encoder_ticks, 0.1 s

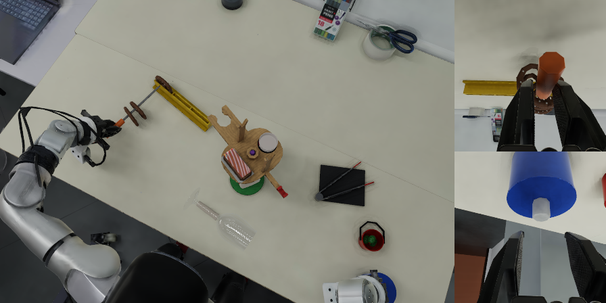R joints -83 -110 99 -31 -31 14 61, 224 -357 110, 29 -50 -82, 87 49 0, 35. L joints -53 91 -76 27 96 -14 35, 306 365 59, 59 -19 -78, 27 96 -3, 14. Camera 106 -58 940, 29 14 -95, 45 -89 0
1105,791,3178,1698,1694,2211,2745,35,1451,3081,1184,2358,3143,1887,2448,14

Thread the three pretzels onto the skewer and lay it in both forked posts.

1105,791,3178,1698,1694,2211,2745,36,1457,3082,1180,2368,3148,1889,2452,0
